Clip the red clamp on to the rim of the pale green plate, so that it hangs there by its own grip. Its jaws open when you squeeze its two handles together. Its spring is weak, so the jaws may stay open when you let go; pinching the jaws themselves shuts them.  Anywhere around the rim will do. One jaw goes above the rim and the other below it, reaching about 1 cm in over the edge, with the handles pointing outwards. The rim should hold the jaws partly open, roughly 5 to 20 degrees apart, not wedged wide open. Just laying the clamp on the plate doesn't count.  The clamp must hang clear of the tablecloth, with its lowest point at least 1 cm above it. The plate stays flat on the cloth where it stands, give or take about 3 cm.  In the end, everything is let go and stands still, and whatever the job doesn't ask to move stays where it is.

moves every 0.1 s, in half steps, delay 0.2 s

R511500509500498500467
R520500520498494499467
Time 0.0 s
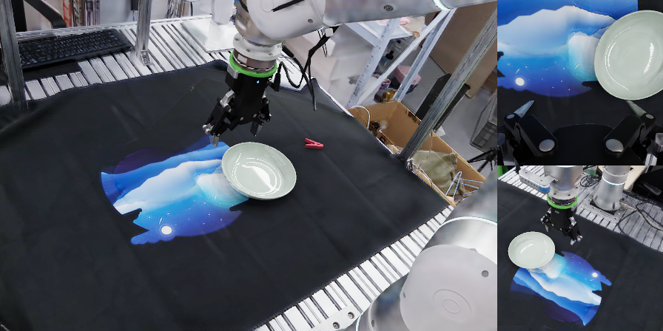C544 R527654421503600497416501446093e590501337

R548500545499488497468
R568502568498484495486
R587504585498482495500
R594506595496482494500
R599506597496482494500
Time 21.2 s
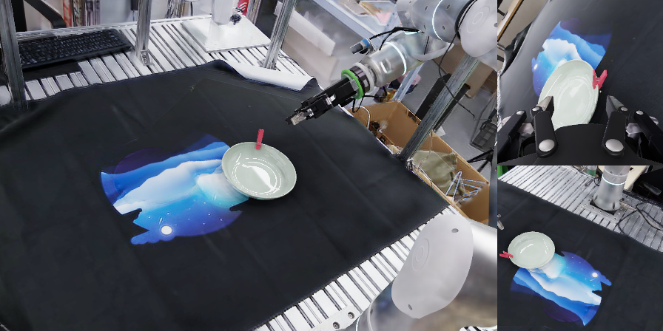C544 R568672472425551459498436424060e625560406

hold
hold
hold
hold
hold
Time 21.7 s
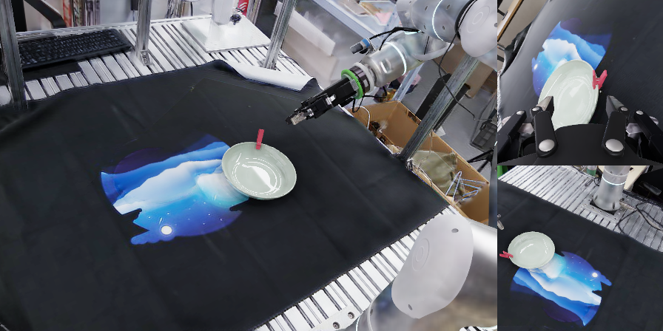C544 R568672472425551459498436424060e625560406

done
